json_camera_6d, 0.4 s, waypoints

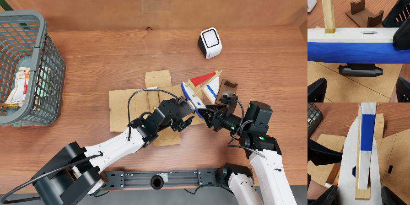R 193 27 676, -69 -38 61, 72 -25 65, 44. L 128 32 701, 72 -26 64, 53 80 -27, 69. Camera 793, 0 -33 -95
{"right": {"position": [0.193, 0.027, 0.676], "rotation": [0.094, -0.887, -0.452, 0.718, -0.254, 0.648], "gripper": 0.044}, "left": {"position": [0.128, 0.032, 0.701], "rotation": [0.441, -0.539, -0.717, 0.533, 0.800, -0.274], "gripper": 0.069}}

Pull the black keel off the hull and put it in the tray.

{"right": {"position": [0.193, 0.027, 0.676], "rotation": [0.094, -0.887, -0.452, 0.716, -0.255, 0.649], "gripper": 0.000}, "left": {"position": [0.147, 0.025, 0.721], "rotation": [0.445, -0.543, -0.712, 0.536, 0.799, -0.274], "gripper": 0.070}}
